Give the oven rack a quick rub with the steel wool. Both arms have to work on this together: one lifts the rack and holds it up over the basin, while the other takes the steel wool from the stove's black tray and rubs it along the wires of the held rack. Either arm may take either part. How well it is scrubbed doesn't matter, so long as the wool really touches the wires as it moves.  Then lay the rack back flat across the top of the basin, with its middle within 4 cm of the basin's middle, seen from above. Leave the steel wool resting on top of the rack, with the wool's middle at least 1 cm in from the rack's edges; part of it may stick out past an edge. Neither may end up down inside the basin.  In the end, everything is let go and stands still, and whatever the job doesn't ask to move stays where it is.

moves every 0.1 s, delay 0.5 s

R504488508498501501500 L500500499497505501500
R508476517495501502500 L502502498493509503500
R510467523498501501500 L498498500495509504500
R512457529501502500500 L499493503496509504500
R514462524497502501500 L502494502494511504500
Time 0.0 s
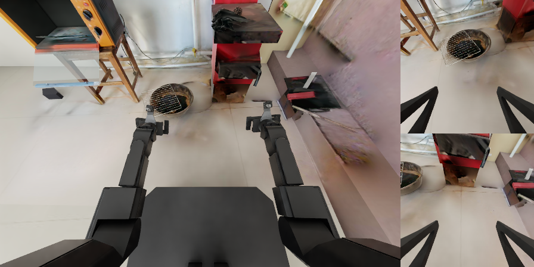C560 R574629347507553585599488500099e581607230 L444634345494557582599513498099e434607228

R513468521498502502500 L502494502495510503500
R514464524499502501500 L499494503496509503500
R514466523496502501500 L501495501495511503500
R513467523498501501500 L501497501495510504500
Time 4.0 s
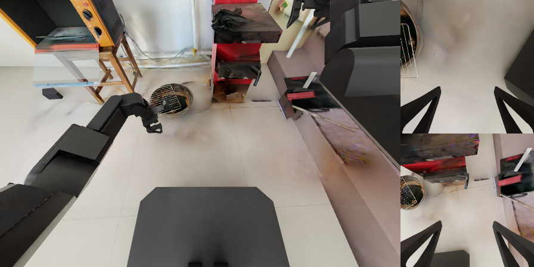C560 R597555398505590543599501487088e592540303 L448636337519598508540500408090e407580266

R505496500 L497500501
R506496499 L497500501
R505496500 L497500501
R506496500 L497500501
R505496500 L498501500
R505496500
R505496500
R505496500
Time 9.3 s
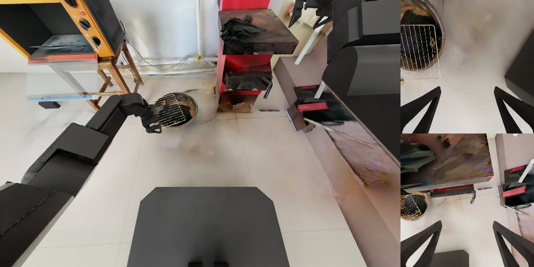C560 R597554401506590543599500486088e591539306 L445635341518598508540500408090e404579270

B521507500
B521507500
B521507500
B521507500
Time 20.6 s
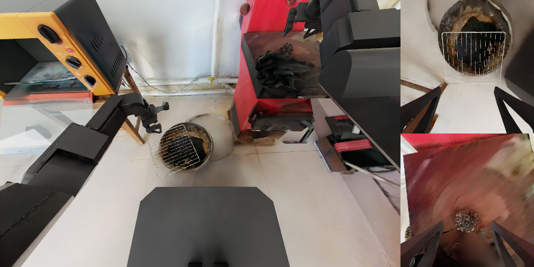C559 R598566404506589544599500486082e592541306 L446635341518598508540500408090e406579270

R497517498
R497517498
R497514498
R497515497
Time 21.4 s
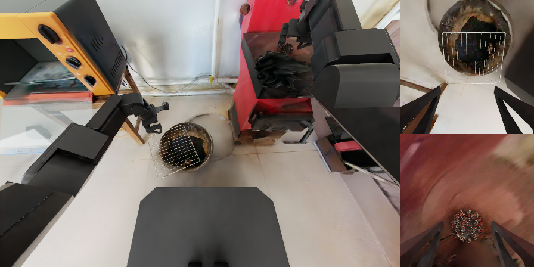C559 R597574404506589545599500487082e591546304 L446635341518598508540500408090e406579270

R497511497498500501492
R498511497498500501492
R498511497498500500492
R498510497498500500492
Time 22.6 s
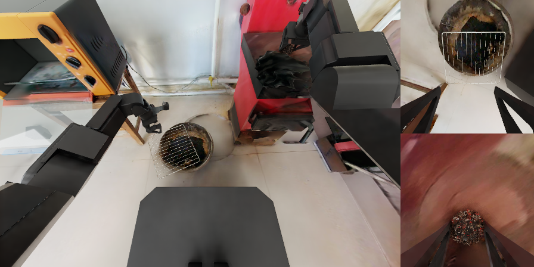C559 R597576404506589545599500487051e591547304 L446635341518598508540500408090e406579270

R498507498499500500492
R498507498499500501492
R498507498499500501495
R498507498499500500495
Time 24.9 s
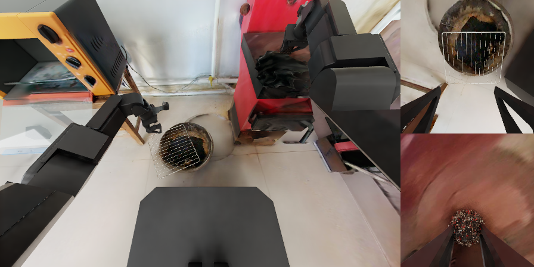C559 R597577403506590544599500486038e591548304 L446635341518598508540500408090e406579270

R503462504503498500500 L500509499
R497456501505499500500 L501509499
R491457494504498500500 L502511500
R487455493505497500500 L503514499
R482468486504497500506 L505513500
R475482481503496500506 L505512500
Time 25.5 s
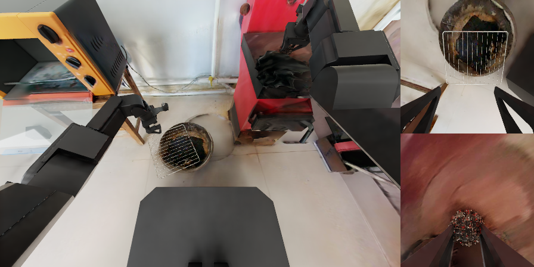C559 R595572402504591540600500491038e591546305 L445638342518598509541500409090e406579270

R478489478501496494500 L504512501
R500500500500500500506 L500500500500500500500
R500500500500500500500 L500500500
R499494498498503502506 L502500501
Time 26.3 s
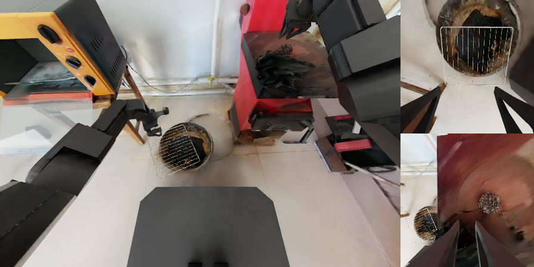C559 R583561394496592540600507495026e602541301 L445644342519598508541500409090e408579271

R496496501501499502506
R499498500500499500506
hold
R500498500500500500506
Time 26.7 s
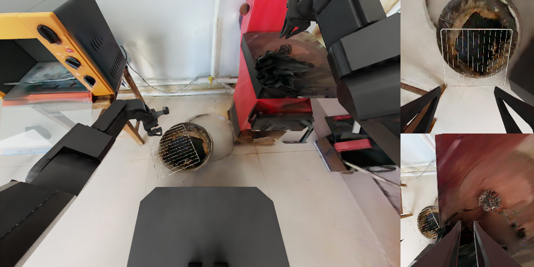C559 R582558394497591542600505495020e601541302 L445644342519598509541500409090e407579271

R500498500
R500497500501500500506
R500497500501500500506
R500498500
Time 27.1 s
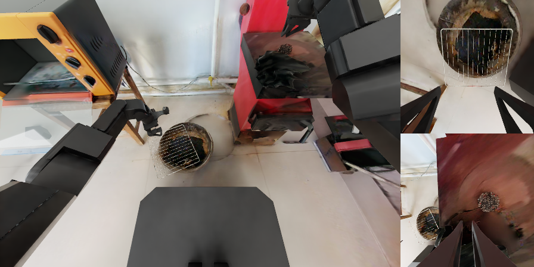C559 R581558394496591542600506496015e600542302 L445644342518598509541501409090e407579271

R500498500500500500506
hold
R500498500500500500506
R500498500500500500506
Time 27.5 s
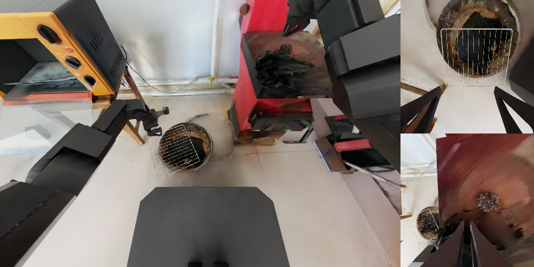C559 R581558394496591542600506496009e600542302 L445644342518598509541501409090e407579271

R500497500
R500497500501500500506
R500497500
R500498500
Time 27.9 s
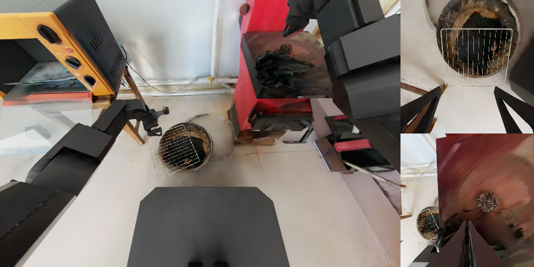C559 R581558394496591542600506496004e600542302 L445644342518598509541501409090e407579271

R500498500
R500498500
R511505508500500499540
R520510514500501497540
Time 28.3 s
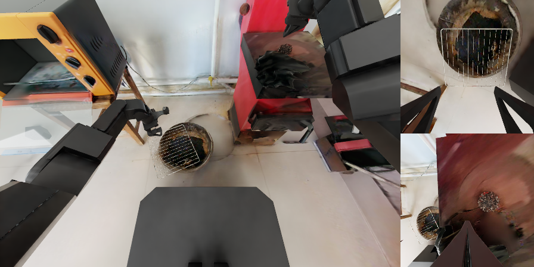C559 R581558394496591542600506495000e600542302 L445644342518598509541501409090e407579271

R527513513498504498540
R518502509499503499540
R513495509501502499536
R512495510502501498521e502481503
R513498508500501498506e502480504
R516497506500502497500
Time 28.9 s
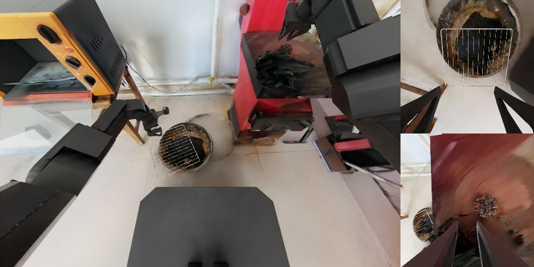C559 R586564397498591541600504495044e599541302 L445644342518598509541501409090e407579271

R519495506501503498500
R515495505500502498500
R513494505500502498500
R512493505
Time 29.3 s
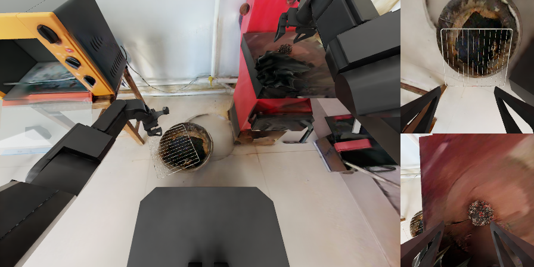C559 R588567401499591542600503495079e599538303 L444644342518598509541501409090e407579271

R509494506
R507493505
R505491503
R503490502
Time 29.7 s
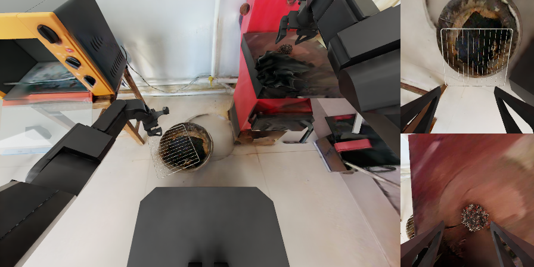C559 R592568402501591541600502493079e599535304 L445644342518598509541501409090e407579271

R503490502
R503490502
R503490502
R503490502
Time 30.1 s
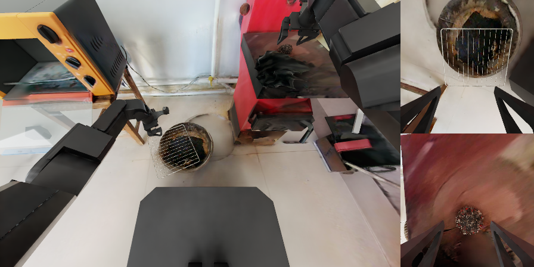C559 R594569403502591541600501493079e598534305 L445644342518598509541501409090e407579271

R503490502
R503490502
R503491502
R502493502
R502498501
R502500500
R502501499
hold
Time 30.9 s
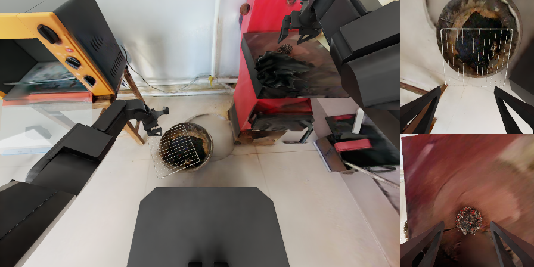C559 R594567403502591542600501493079e598533305 L445644342518598509541501409090e407579271

hold
hold
R501504500
R501507499
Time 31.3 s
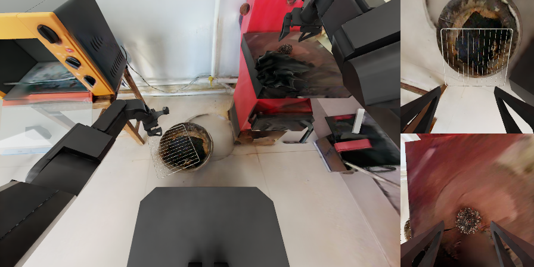C559 R594566404502591542600501493079e598532305 L445644342518598509541501409090e407579271

R501508499
R501510499
R500511499
R501511498
R502515497
R502518497
R502519496
R502520495
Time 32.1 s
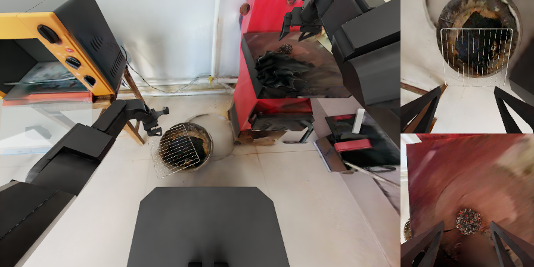C559 R594566404502590544600501493079e598532305 L445644342518598509541501409090e407579271

R502519496
R501518496
R501518496498501500495
R502519496498501500495
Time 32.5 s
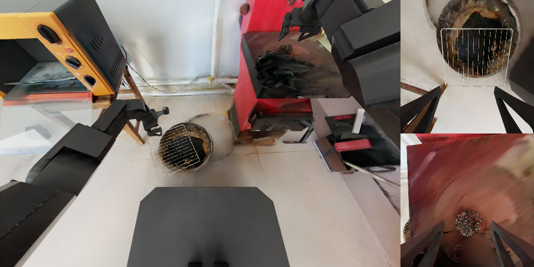C559 R595567404503590544600501493079e598533305 L445644342518598509541501409090e407579271

R501518496
R501516496
R501516496
R501517496
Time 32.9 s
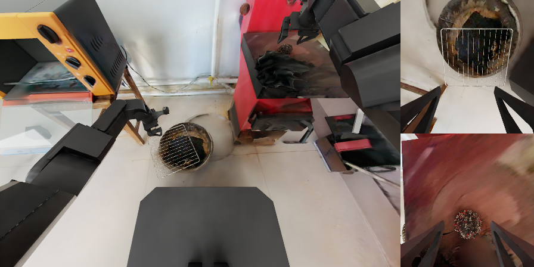C559 R595569404503590544600501493078e598534305 L445644342518598509541501409090e407579271

R501517497
R500517497e501501499
R500517496
R502514496
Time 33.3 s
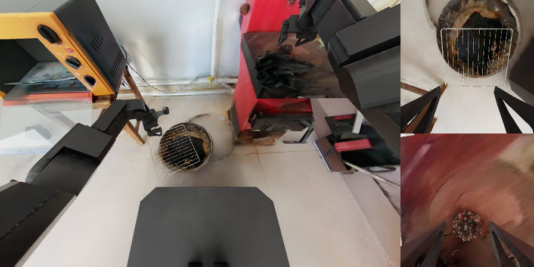C559 R595572404503590544600500493074e598535305 L445644342518598509541501409090e407579271

R504512497
R504514497
R504516496
R503515495
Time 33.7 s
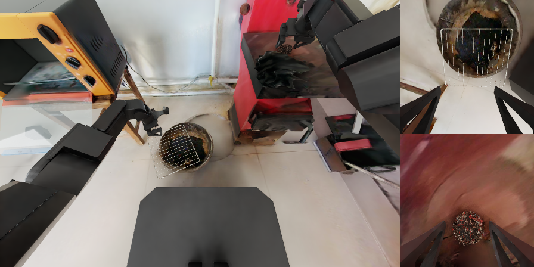C559 R594574404502590544600500494074e598535305 L445644342518598509541501409090e407579271

R502513496
R502512496
R502511496
R502511496
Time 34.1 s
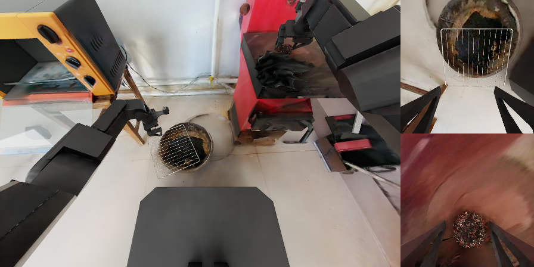C559 R594575405503590544600500493074e598535305 L445644342518598509541501409090e407579271

R501511496
R501511496
R502511496
R502511497
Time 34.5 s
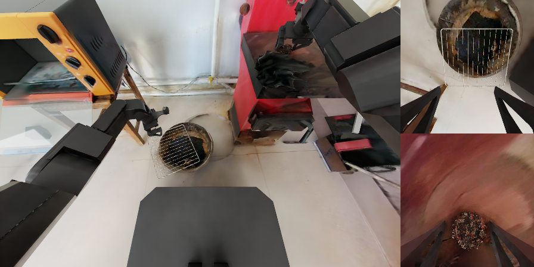C559 R594576404503590544600500493074e598535305 L445644342518598509541501409090e407579271

R502511497
R502510497
R502510496
R502510496
R501509497
R501507497
R501506498
R501506498
R501506498
R501506498
R501506498
R501506498
R501506498
R501506498
R501506498
R501506498
R500505498
R500504498
R500503499
R501506498500500500495
R502509496500500500495
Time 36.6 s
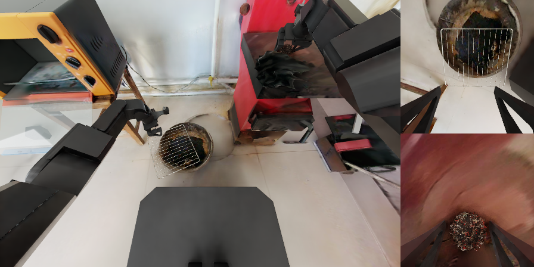C559 R595577404503590543600500492074e598535305 L445644342518598509541501409090e407579271

R501510496499500500492
R500509496499500500492
R501509496498500500492
R502509496498500500492
R503509496498501500492
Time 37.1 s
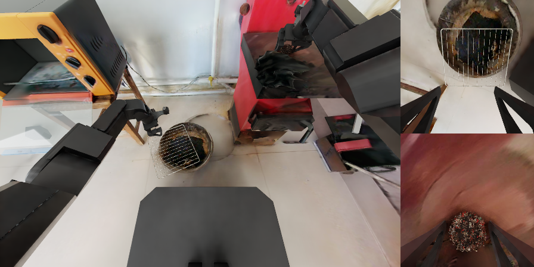C559 R595577404503590544600500493069e598536304 L445644342518598509541501409090e407579271

R504509496498501500492
R504509496498501500492
R504509496498501500492
R504509496498502500492
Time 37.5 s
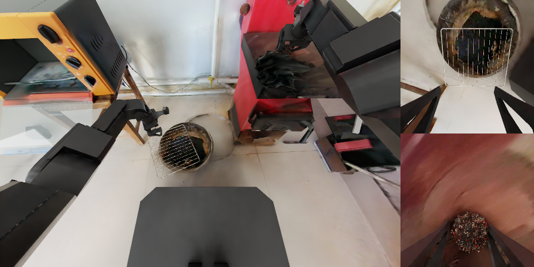C559 R594577404503590544600500494056e598537304 L444644342518598509541501409090e407579271

R505509496498502500492
R504509496498501500492
R504509496498501500492
R505509497498501500495
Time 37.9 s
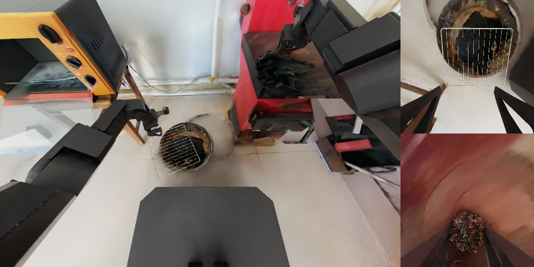C559 R594577404503590544600500494045e598537304 L445644342518598509541501409090e407579271

R505509496498501500495
R505509496498501500506
R505509496
R505509496
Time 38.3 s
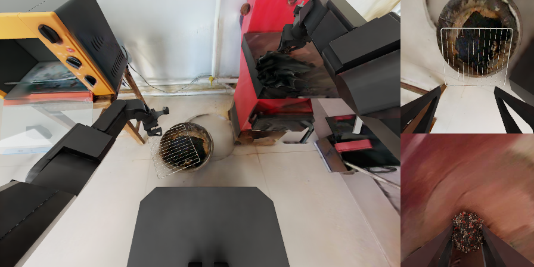C559 R594577404503590544600500494039e598537304 L445644342518598509541501409090e407579271

R505509496
R505509496
R505509496
R505509496
R505509496
R505496496 L500505500
R505483496 L500511501
R504468498500500500500 L500513500
R503454502503498500500 L501512499
R501444505506497500500 L503509501
R497447508507497501500 L503507502
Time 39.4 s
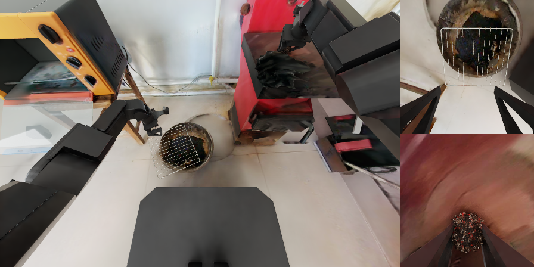C559 R594577403503590543600500494039e599536304 L445644342519598510541501409090e408579271

R485456500506496501500 L503506502
R475464490505496501500 L502507503
R468461487507494501500 L502508503
R475476490505494501500 L502506502
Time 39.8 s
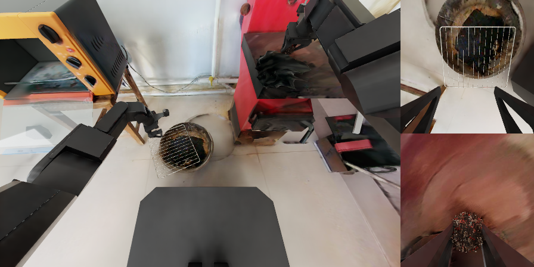C559 R596569401503592540600499494039e601535303 L444649342519598509541501409090e408579271

R474483488505495501500e511500493 L503506503
R472485482504496502500e513500492 L502507503
R469487477504494497500 L502508503
R471489485504494499500 L502506502
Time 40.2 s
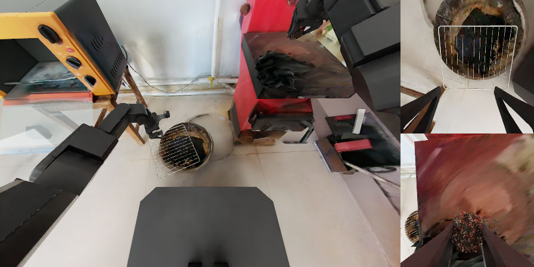C559 R591558397502590543600499496039e604533302 L444651342519598509541501409090e409579272

R468491484503493500500 L503506502
R468492480503495500500e507494496 L503507503
R463492477504494499500e509492496 L502508503
R474491482503494497500 L502506503
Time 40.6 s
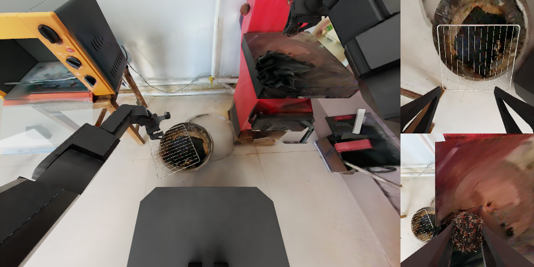C559 R581555390499589546600502500039e607536299 L444654342519598509541501409090e410579273

R472487484504495500500 L502506503
R469489480504496501500 L502507503
R462493476504493500500e503490500 L502508502
R469497481503493499500e504483500 L502506502
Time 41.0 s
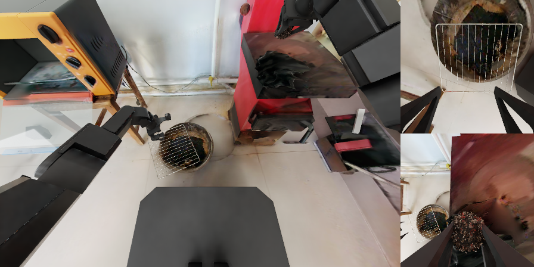C559 R571556384497589545600502503039e609537298 L444657342519598509541501409090e411579274

R475494480502494497500 L502506502
R474480482505496500500 L502507503
R464482478506494500500 L502508503
R470487483505494500500e498481505 L502506502
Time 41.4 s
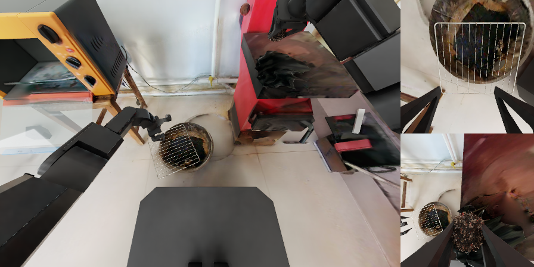C559 R561555377493587549600504506039e610537297 L444660343519598509541501409090e412579275

R466492481504493500500e496480507 L502506502
R469491478504494498500 L502507503
R466491476505494500500 L502508503
R470493482503494500500 L502505503
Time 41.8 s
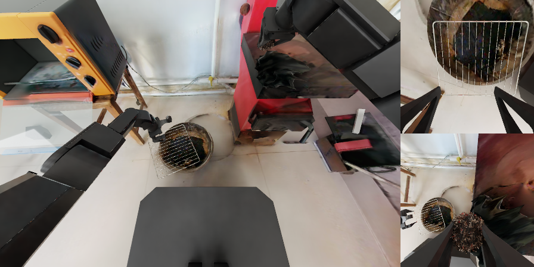C559 R554556369494587549600502509039e610535297 L445662343519598509541501409090e414579277

R467499480503493500500e490485509 L501506502
R469505479503495501500e490484509 L501507502
R467505474503493499500 L501508502
R473498482503494500500 L502506502
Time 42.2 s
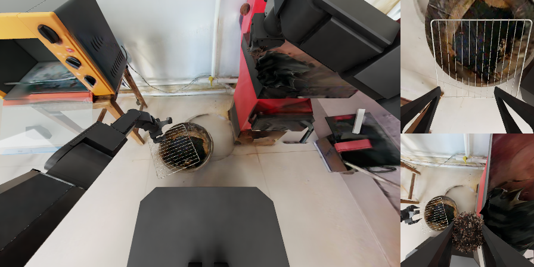C559 R542557361491586551599502514039e608531300 L445665343519598509541501409090e415578278

R473505482503493500500 L501506503
R476514482503494500500e489499507 L501506503
R472522477502493500500e486502507 L501508502
R477518478500494499500 L502506502
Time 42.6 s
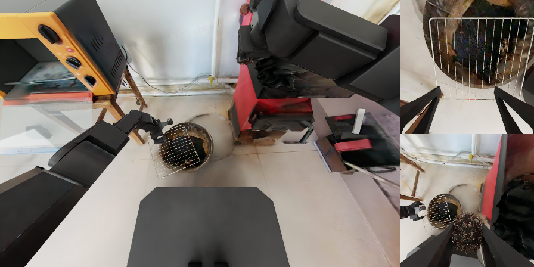C559 R533561354489585552599503517039e604530302 L445668343519598509541501409090e417578280

R479516483502494501500 L501506502
R482524484502495501500 L500506503
R481534479500494500500 L500507503
R482524483500494500500 L501506502
